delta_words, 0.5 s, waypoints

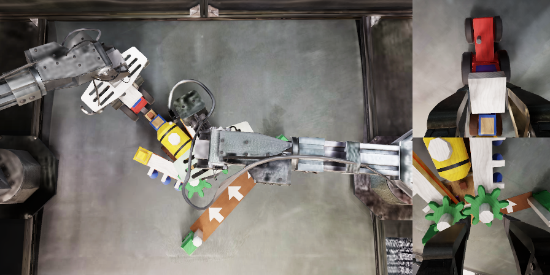R 17 686 42, 0 100 -1, 87 0 49, 39. L -186 758 195, -3 100 3, 67 0 74, 40. Camera 861, 0 99 12, 100 1 0

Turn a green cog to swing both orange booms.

R right 1 down 20 away 6 tipaway 1 open 1 L right 1 down 3 near 3 tipaway 0 close 40
